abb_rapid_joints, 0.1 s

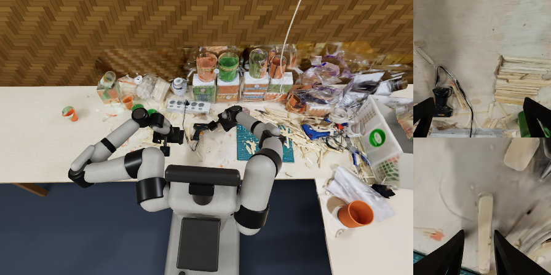R joints -48 16 -66 -59 -31 5 -64, 505 -90 12, 0 -1 -100, 86 50 -1, 31. L joints -4 73 -6 -141 -23 -50 -92, 315 178 179, 2 -1 -100, -1 100 -1, 89. Camera -199 -22 1207, 47 3 -88, 6 -100 0
T_ROB_R: MoveAbsJ [-47.6,15.5,-65.9,-58.9,-30.7,5.1,-63.6], vmax, fine, tool0;
T_ROB_R: g_MoveTo 31.0;
T_ROB_L: MoveAbsJ [-4.0,72.7,-5.5,-141.3,-23.3,-50.2,-92.1], vmax, fine, tool0;
T_ROB_L: g_MoveTo 89.2;

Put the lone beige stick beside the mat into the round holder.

T_ROB_R: MoveAbsJ [-47.2,15.0,-65.5,-58.0,-30.9,4.6,-63.1], vmax, fine, tool0;
T_ROB_R: g_MoveTo 26.3;
T_ROB_L: MoveAbsJ [-3.9,72.6,-5.7,-141.6,-23.4,-49.8,-92.3], vmax, fine, tool0;
